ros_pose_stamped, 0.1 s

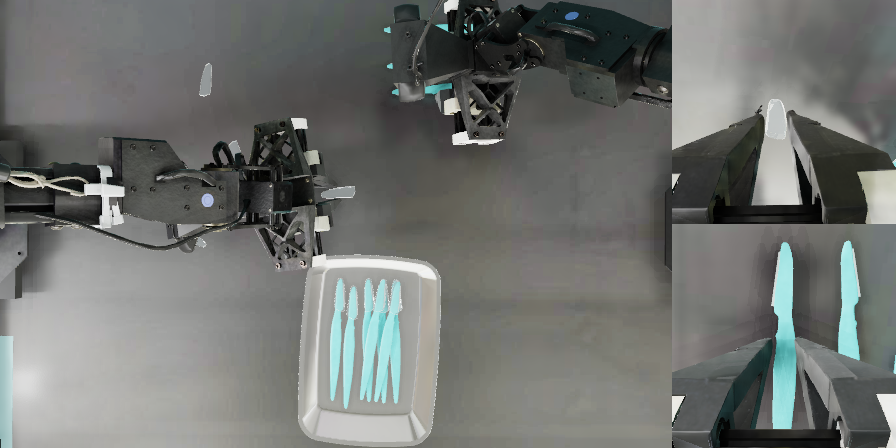R 158 -111 36, -4 34 -94, 100 7 -1, 9. L 33 18 52, 7 -41 -91, 99 15 0, 12. Camera -12 -9 870, 1 2 -100, 1 -100 -2
right_pose: {position: {x: 0.1578, y: -0.1106, z: 0.0363}, orientation: {x: -0.673, y: -0.720, z: -0.113, w: 0.130}}
right_gripper: {position: 0.0089}
left_pose: {position: {x: 0.0329, y: 0.0176, z: 0.0515}, orientation: {x: 0.636, y: 0.742, z: -0.136, w: 0.163}}
left_gripper: {position: 0.0122}

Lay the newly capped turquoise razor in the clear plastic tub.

right_pose: {position: {x: 0.1579, y: -0.1092, z: 0.0376}, orientation: {x: -0.672, y: -0.720, z: -0.114, w: 0.130}}
right_gripper: {position: 0.0000}
left_pose: {position: {x: 0.0329, y: 0.0185, z: 0.0475}, orientation: {x: 0.635, y: 0.744, z: -0.133, w: 0.159}}
left_gripper: {position: 0.0000}
